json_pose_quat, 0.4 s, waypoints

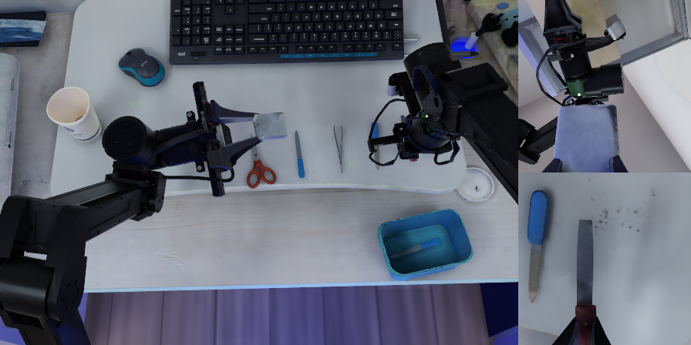R 396 -186 49, 19 8 -98, 16 -99 -5, 11. L 388 52 158, 13 -99 11, 94 16 31, 29. Camera 2 1 864, 41 7 -91, -1 -100 -8
{"right": {"position": [0.396, -0.186, 0.049], "rotation": [0.031, -0.992, -0.077, -0.098], "gripper": 0.011}, "left": {"position": [0.388, 0.052, 0.158], "rotation": [0.630, 0.514, 0.427, -0.395], "gripper": 0.029}}

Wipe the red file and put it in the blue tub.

{"right": {"position": [0.399, -0.173, 0.076], "rotation": [0.066, -0.958, -0.225, -0.166], "gripper": 0.000}, "left": {"gripper": 0.000}}
